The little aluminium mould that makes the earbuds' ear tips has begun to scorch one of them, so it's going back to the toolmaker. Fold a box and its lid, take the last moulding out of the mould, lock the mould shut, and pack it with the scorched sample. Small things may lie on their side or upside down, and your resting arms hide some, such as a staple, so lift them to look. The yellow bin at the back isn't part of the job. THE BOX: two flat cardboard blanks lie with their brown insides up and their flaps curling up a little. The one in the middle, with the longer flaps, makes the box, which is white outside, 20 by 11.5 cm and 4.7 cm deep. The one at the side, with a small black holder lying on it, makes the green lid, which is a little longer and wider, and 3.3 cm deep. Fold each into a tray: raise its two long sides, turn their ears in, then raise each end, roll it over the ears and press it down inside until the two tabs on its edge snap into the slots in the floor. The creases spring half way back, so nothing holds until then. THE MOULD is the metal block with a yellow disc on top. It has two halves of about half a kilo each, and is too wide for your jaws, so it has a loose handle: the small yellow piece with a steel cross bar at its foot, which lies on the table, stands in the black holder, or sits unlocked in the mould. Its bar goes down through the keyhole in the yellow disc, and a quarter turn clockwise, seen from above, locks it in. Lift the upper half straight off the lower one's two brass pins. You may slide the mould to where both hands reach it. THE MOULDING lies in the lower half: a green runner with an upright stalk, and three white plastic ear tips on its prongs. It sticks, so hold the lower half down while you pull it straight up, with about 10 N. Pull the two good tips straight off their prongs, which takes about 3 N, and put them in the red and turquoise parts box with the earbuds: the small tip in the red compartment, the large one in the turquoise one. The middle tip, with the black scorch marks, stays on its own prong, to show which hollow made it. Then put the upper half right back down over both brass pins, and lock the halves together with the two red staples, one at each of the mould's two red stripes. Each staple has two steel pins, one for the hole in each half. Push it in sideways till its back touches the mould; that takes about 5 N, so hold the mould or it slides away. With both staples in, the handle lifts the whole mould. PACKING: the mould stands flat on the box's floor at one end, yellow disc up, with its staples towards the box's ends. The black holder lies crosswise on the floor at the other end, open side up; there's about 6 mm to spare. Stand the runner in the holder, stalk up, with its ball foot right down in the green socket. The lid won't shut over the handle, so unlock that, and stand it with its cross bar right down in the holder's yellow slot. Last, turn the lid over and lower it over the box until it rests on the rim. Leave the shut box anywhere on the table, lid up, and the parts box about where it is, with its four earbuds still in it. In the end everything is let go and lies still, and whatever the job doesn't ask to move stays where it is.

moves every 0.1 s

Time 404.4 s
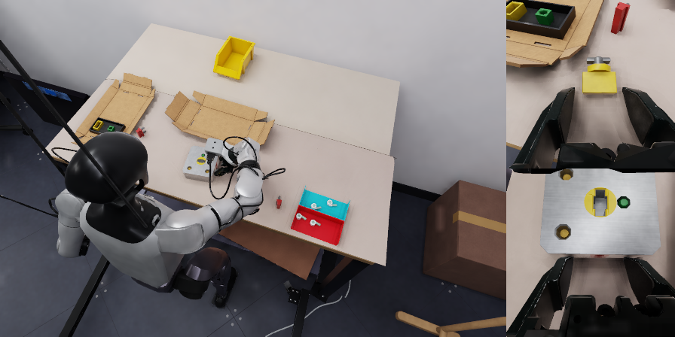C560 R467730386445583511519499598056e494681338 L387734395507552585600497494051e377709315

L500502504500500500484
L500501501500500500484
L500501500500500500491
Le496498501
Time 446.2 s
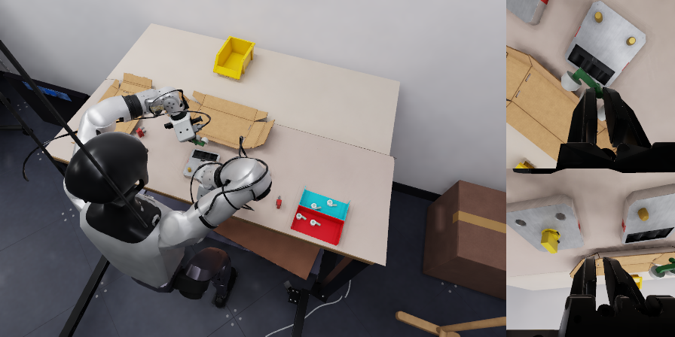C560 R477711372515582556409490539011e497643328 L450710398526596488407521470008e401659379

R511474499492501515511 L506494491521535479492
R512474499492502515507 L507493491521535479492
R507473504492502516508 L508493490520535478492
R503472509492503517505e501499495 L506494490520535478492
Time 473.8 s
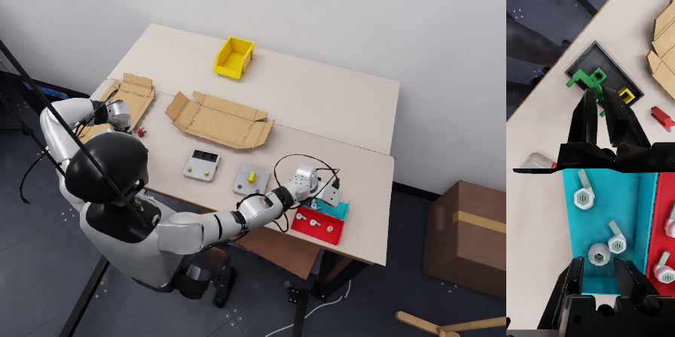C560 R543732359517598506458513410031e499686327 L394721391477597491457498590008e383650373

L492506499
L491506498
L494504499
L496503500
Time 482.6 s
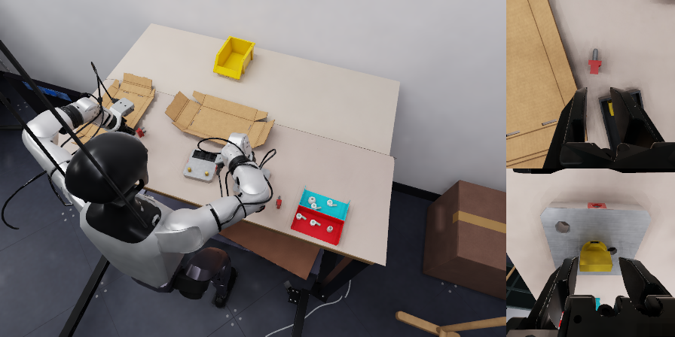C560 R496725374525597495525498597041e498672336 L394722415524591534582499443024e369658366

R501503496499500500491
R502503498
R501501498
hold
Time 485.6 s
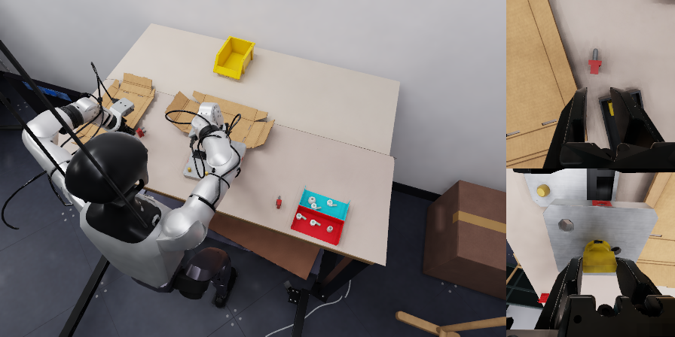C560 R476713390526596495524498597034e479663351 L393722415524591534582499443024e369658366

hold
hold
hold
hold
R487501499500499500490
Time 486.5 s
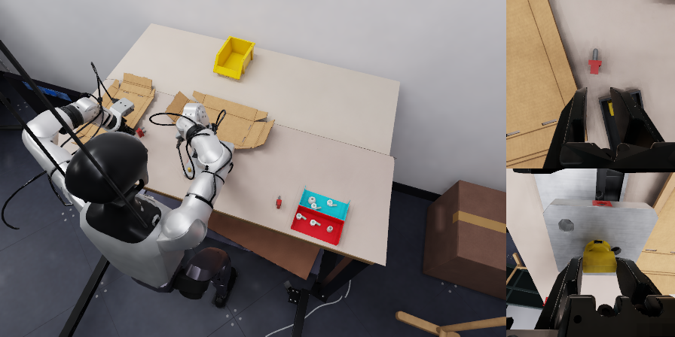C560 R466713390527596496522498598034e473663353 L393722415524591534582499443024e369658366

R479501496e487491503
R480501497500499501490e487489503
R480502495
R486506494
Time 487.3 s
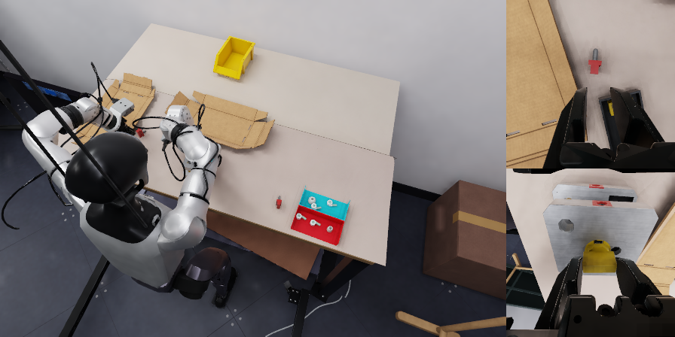C560 R456713389527596497519498598034e466660355 L393722415524591534582499443024e369658366

R495507498e494497500
R495508498
R497507498
R500504499
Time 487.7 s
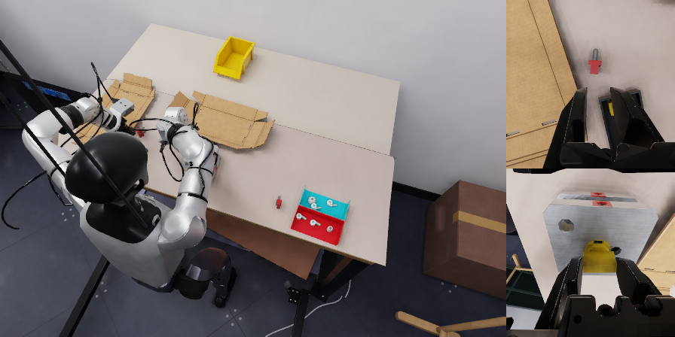C560 R454715388527596497518498598034e464660355 L393722415524591534582499443024e369658366

R501503498
R501503498
R502503498
R501503498
R501503498
R501502499
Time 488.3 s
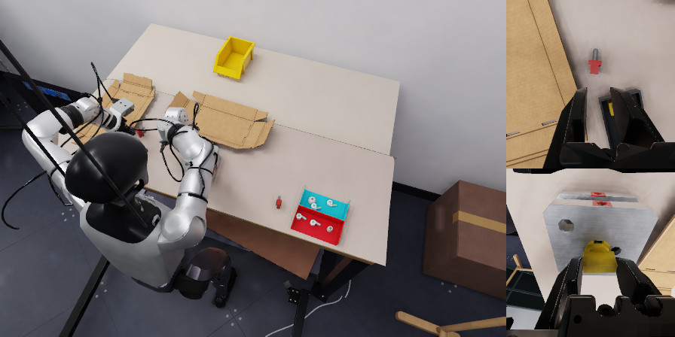C560 R454715388527596497519498598034e464660355 L393722415524591534582499443024e369658366

R501502499
hold
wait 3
R500502500
R500504500
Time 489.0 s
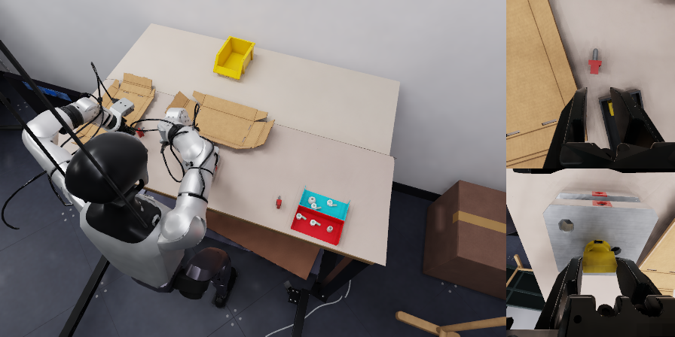C560 R455716388527596496520499598034e465661355 L393722415524591534582499443024e369658366

R500505500
R500505500
R499506500
R499506500
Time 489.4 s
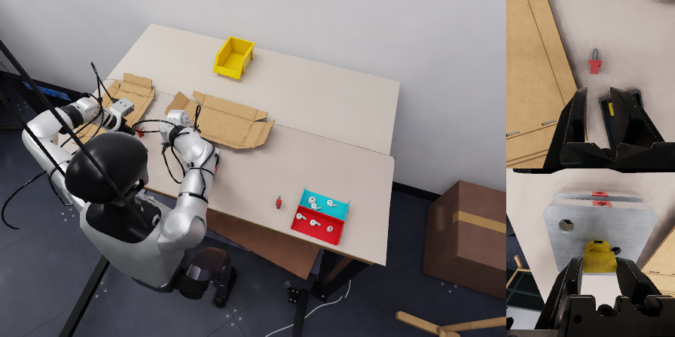C560 R455718388526596496520499598034e465662355 L393722415524591534582499443024e369658366

R499507501
R499507501
R499506501
R500506501
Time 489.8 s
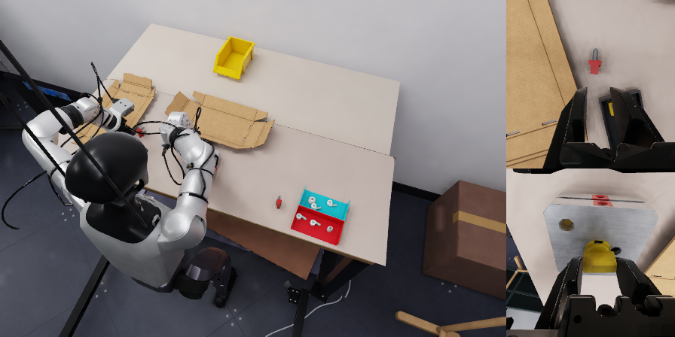C560 R455720388526596496520499598034e464663355 L393722415524591534582499443024e369658366

R500507501
R500506501
R500503501
R499502500
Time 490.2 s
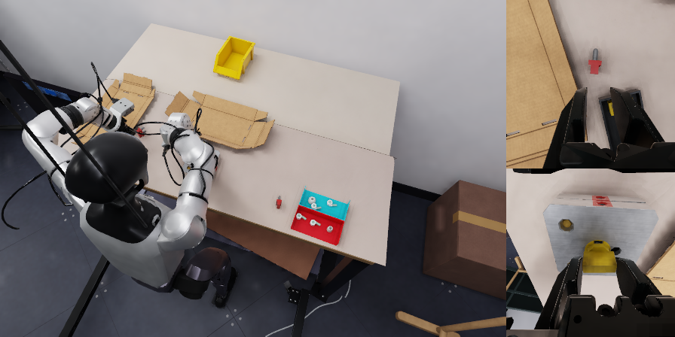C560 R455721388526596496521499598034e464664355 L393722415524591534582499443024e369658366

R500502500
R500503500
R499503500
R500502500
R500502500
R500502500
R500502500 L502507505500503500500
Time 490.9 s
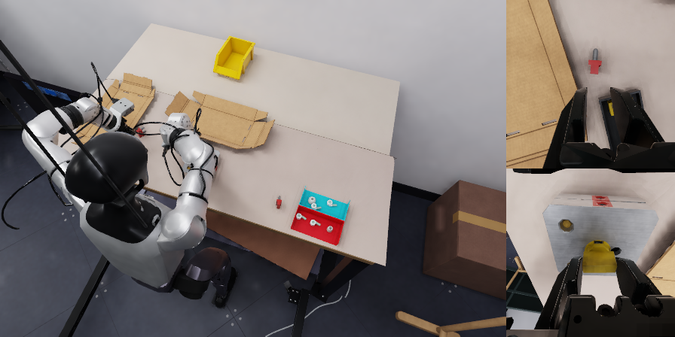C560 R455721388526596496521499598034e464664355 L394722415525591533582499443024e370658367

R500502500 L503512509500506500500
R500502500 L503514512501507500500
R500502500 L501510511501506501500
R500502500 L500506508501504501500
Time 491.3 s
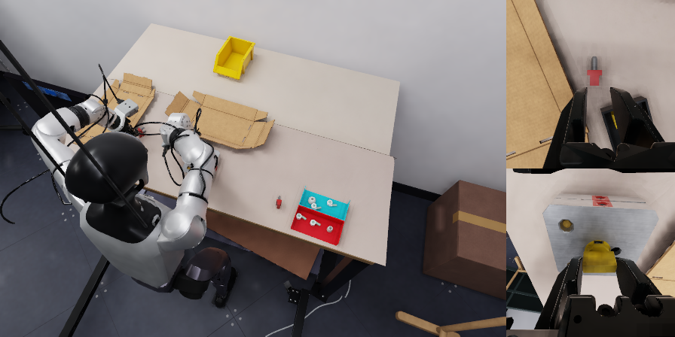C560 R455721388526596496521499598034e464664355 L395726418528591531578498437024e372661369

R500502500 L500505506
R500502500 L499506504
R500502500 L501508503
R500502500 L501508504
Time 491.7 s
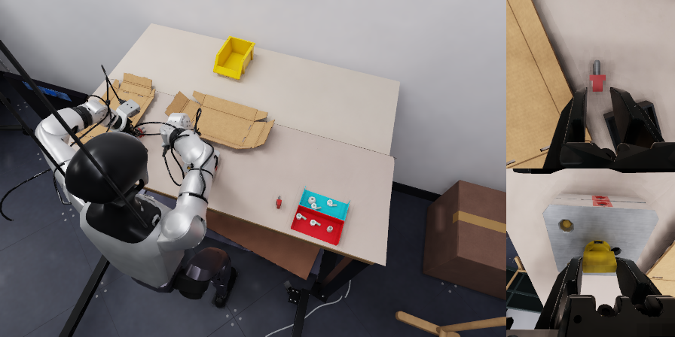C560 R455721388526596496521499598034e464664355 L396729419528591531577498436024e374662371

R500502500 L502508504
R500502500 L501506504
R500502500 L500503502500500500487
R500502500 L500501501500500500487
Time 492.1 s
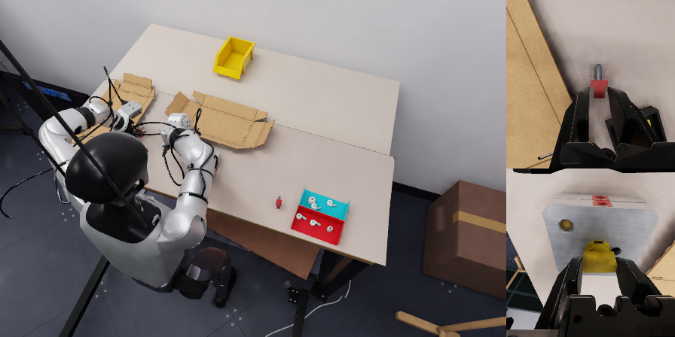C560 R455721388526596496521499598034e464664355 L396730420528591531577498436016e375664372

R500502500 L500500500500500500493
R500502500 L499501500
R500502500 L500501500
R500502500
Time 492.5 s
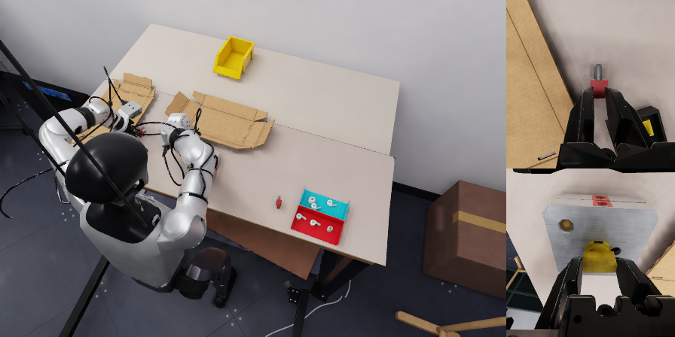C560 R455721388526596496521499598034e464664355 L396731420528591531577498436012e375664372

R500502500 L499500500500500500487
R500502500 L500500500500500500487
R500502500 L500500500500500500490
R500502500 L500500500500500500490
R500502500 L500500500500500500490
R500502500
R500502500
R500502500
R500502500
R500502500
R500502500
R500502500
R500502500
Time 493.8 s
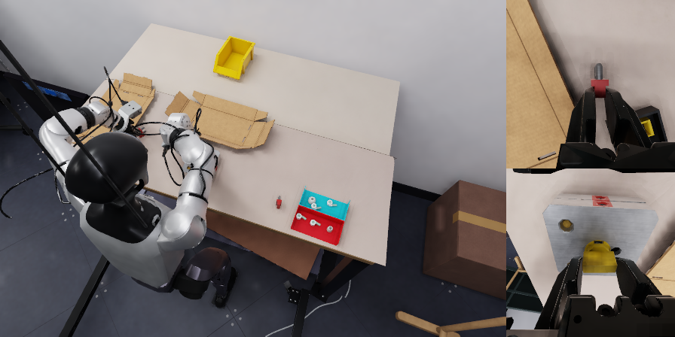C560 R455721388526596496521499598034e464664355 L396731420528591531577498436010e375664372

R500502500501499500514
R500502500
hold
R497501497498499501490
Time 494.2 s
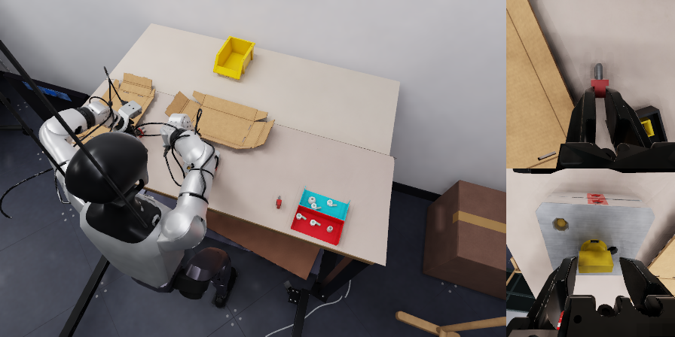C560 R455722389527596498520496598044e464664355 L396731420528591531577498436010e375664372

R497501497498499501489
R498500498499499501494
hold
hold
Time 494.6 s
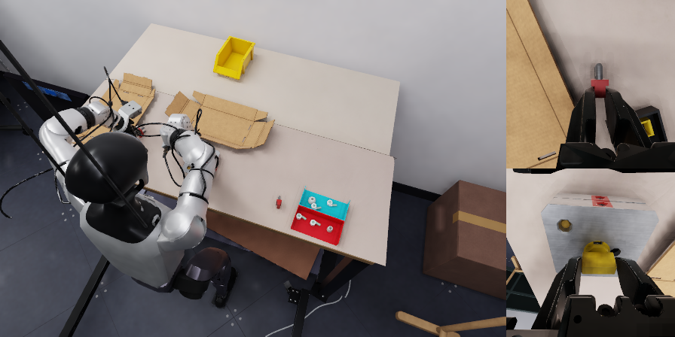C560 R455722388527596497519498598036e464664355 L396731420528591531577498436010e375664372

hold
R500500500500501500515 L502492499500502500490
R500500500500501500515 L504484498500504500490
R497481501500501502510 L510482495500508500490
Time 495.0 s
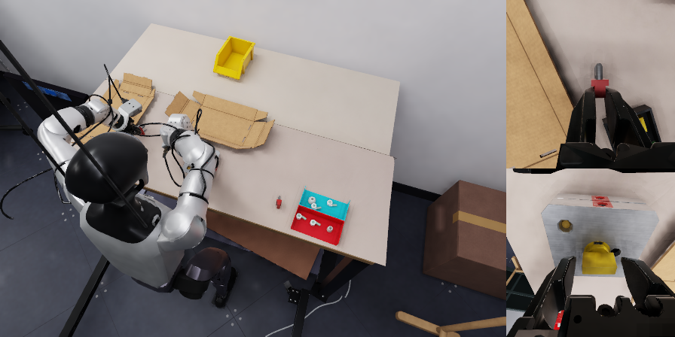C560 R455721388526596497519498598050e466664355 L398727420529591530575498434010e375662371

R494461501501500504500 L512486493500511501490
R505462498504500519505 L521494488500518501490
R516476493507500533500 L526499486501524501490
R523493491509500543500 L531502485501527501490
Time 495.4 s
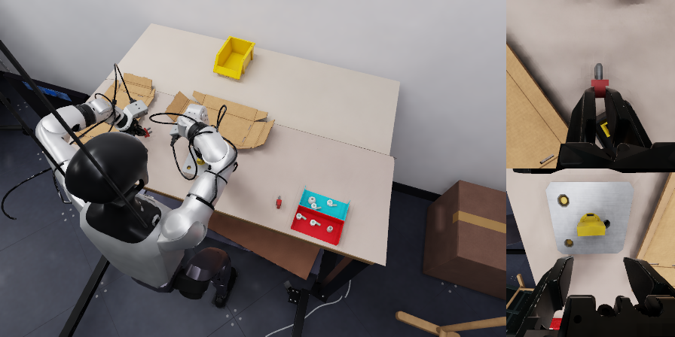C560 R462712388502600501527498596055e480659350 L404726416534591523560498420010e375660371

R514499491511496545500 L534502485501529500490
R512503494513496545500 L533502485501529500490
R512503497515496546500 L532502485502528500490
R509515501514497538500 L533501485502528500490
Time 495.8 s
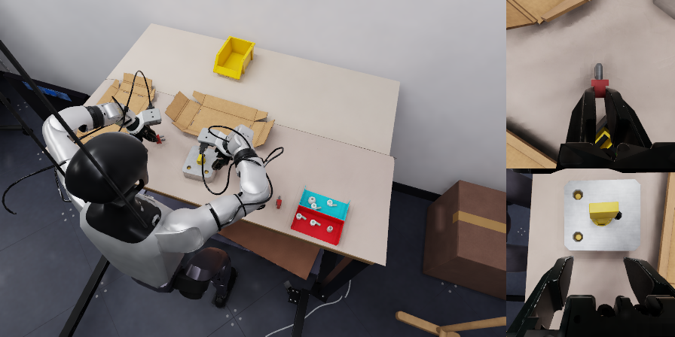C560 R469718383452587510526504597056e498670336 L416727410540591511530498405010e379661374

R511526505513499529500 L533501485501528500490
R503529507509499515500 L532501485501528500490
R497529507506500507500 L532501486501528500490e514508507
R491518507503500502500 L532500487502528499490e515508507
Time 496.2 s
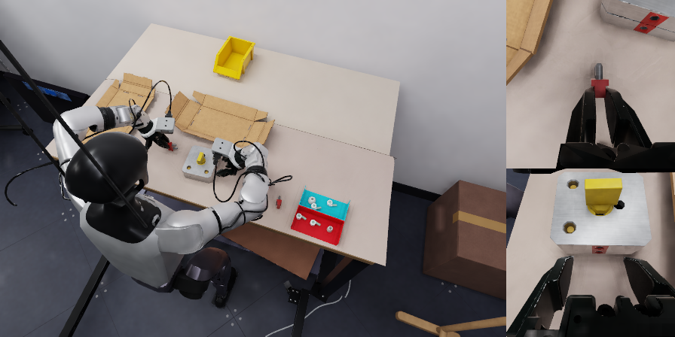C560 R469728384436575516524501597056e497681334 L427729404541591496497497400010e384663376

R489513505 L534499487502528499490
R492505503 L523497493502518499490
R496503501 L511497498502509499490
R498501500 L502496502
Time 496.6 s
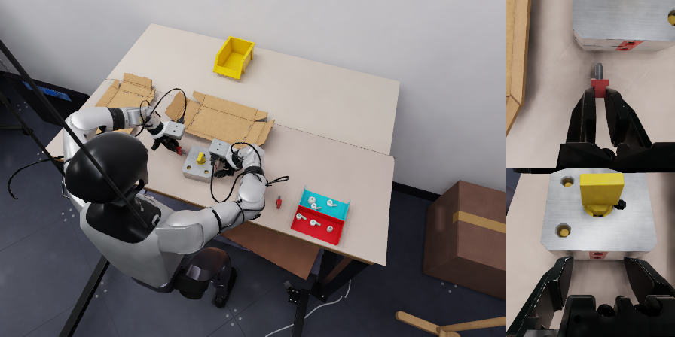C560 R467730385436575516525500597056e495683335 L433729401540591489478498403010e388665378

L502496501
R498500500 L502497501
R498500500 L502497501
R498500500 L502497501
L502497501
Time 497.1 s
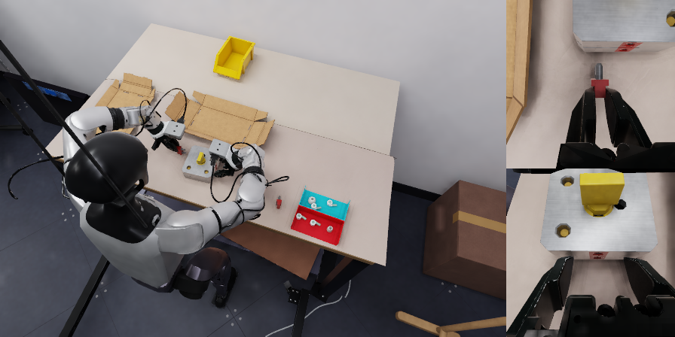C560 R467730385436575516525500597056e495683335 L434729401540591489477499403010e388664378

L501498501
hold
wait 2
L499501493
L499502488
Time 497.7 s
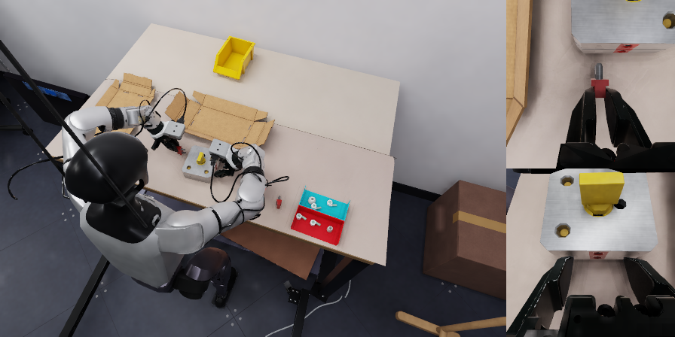C560 R467730385436575516525500597056e495683335 L433728401541591489476499403010e387664377

L499502485
L500503486499501500491
L500502490
L501502491
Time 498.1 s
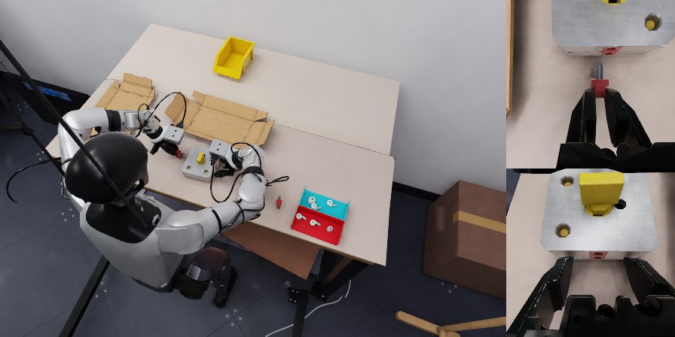C560 R467730385436575516525500597056e495683335 L433729397541591489475500403010e386663377

L502502492
L503502491
L504502491
L503502492
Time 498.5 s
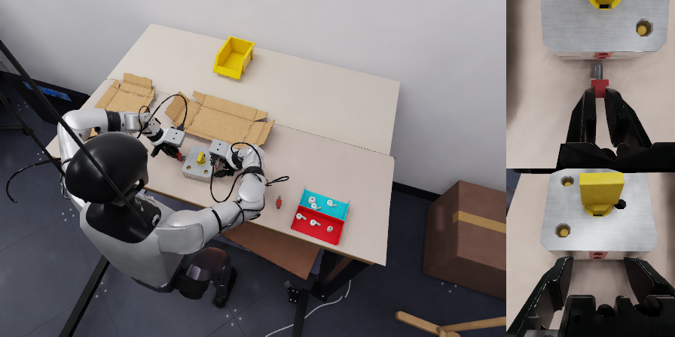C560 R467730385436575516525500597056e495683335 L434729395540591489475500403010e386663377

L502502495
L502501497
L501501498
L501501497
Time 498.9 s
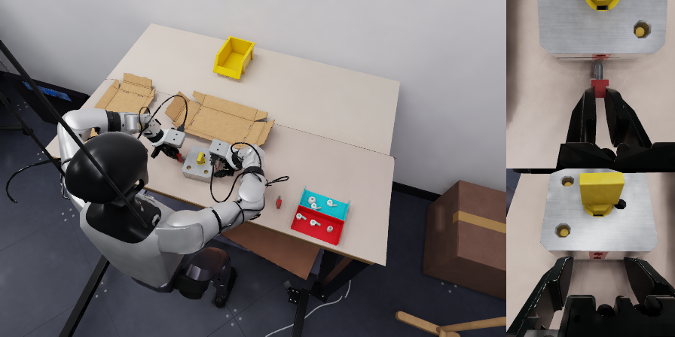C560 R467730385436575516525500597056e495683335 L434729394540591489475500403010e386663377

L501501497
L501501498
hold
hold
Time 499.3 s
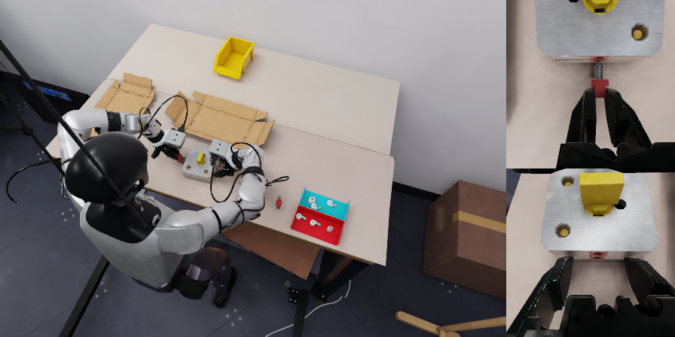C560 R467730385436575516525500597056e495683335 L435729393540591489475499403010e386663377

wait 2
L502501499
L503501499
L505501498
L505500498
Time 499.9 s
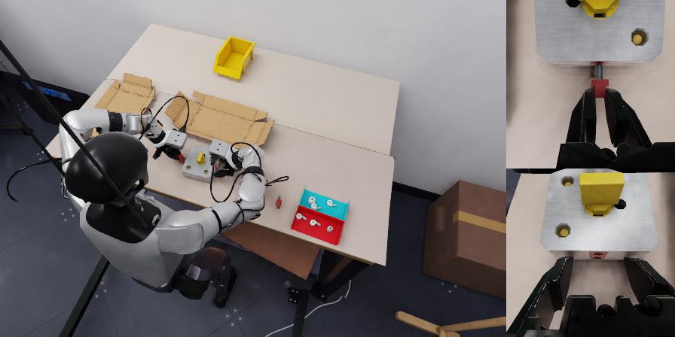C560 R467730385436575516525500597056e495683335 L436729393540591489475499403010e387663377

L507499497
L509498497500501499491
L511497496
L512496496499501498491
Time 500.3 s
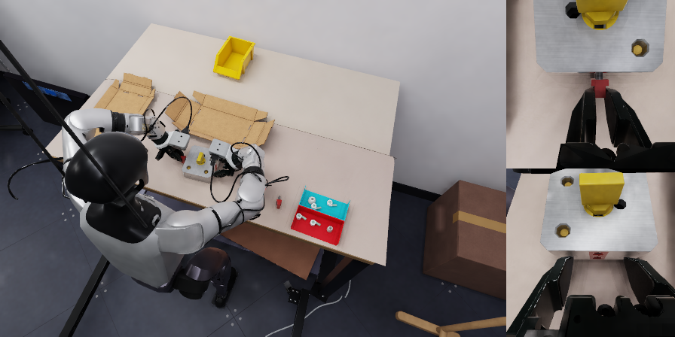C560 R467730385436575516525500597056e495683335 L438730392540591489476499403010e388664378

L511496497
L513495496499502497491
L514495495500502496491
L516494495500502495491
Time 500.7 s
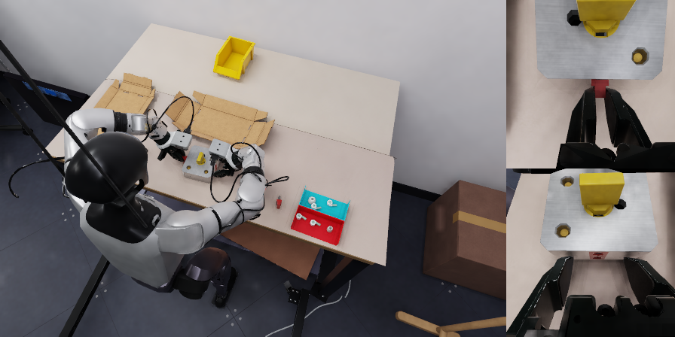C560 R467730385436575516525500597056e495683335 L440730392540591489477498403010e389664378

L513495495500502496491
L511495496500503496490
L511494497501503496490
L511494497501503496490
L510494497501503496490
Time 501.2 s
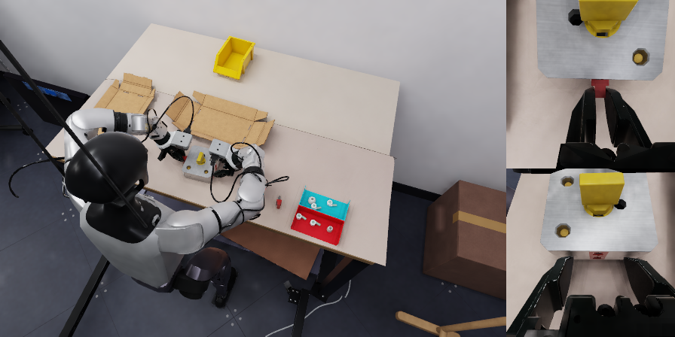C560 R467730385436575516525500597056e495683335 L440730392540591489478498402010e389664378

L510494497500503496490
L511495497500503496490
L511495497500503496490
R507489498 L505497499500503496490
R514477496 L500499500500503496490
R519470493500504499487 L500499499500504496490
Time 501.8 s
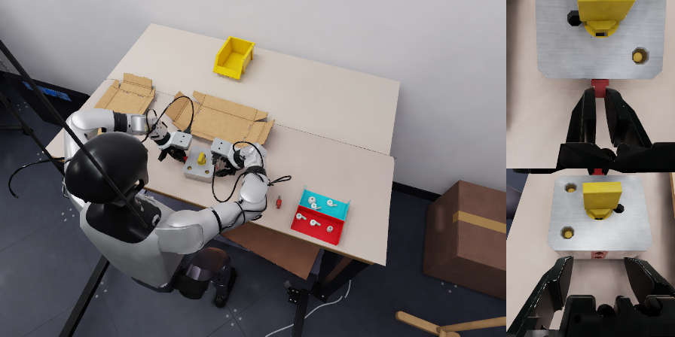C560 R469726384435575517525500597053e497681333 L440730392542590488477498403010e389664378

R522471491500509499487 L500499500501503498490
R524477485500515500473
R524481481500518500480
R531487473499528500489
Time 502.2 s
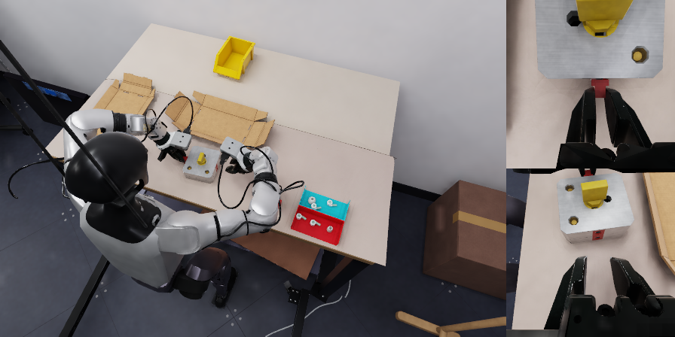C560 R478719379441575528543500590025e504674322 L440730392543589488476498403010e389664378

R534490470499535500500
R540493465499540500500
R541493466500541500500
R544495465501541500500
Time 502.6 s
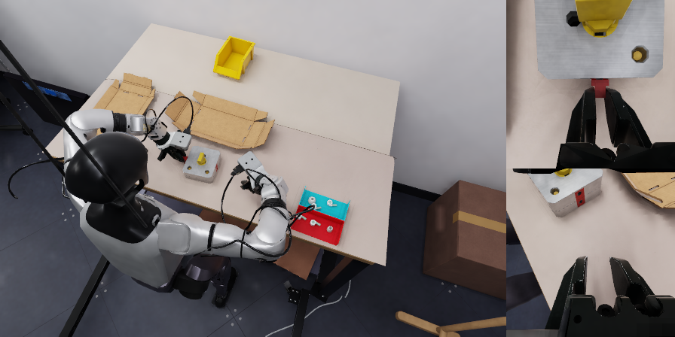C560 R493718365461577551580501560025e506664303 L440730392543589488475499403010e389664378

R544496465501541500500
R544498466501541500500
R544502465500542500500
R544513464500540500500
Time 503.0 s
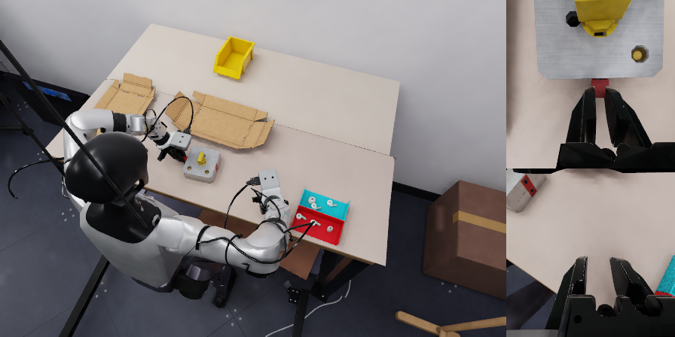C560 R507718354489576564599501516025e503653294 L440730392543589488475499403010e389664378

R546522461499538499500
R532518471498524499500
R520509482498512498500
R512504489497504497500
